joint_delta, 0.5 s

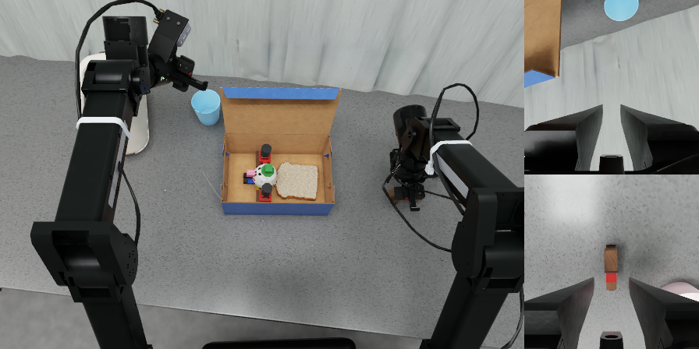R joints 0 120 86 -53 10 92, 395 -282 109, 0 -17 -99, 100 -3 1, 38. L joints -1 119 117 -40 19 21, 571 189 323, 66 -34 -67, 49 87 4, 19. Camera 60 52 956, 40 -2 -92, -2 -100 1

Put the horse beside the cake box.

R501500500497503500500 L505514504499518488501
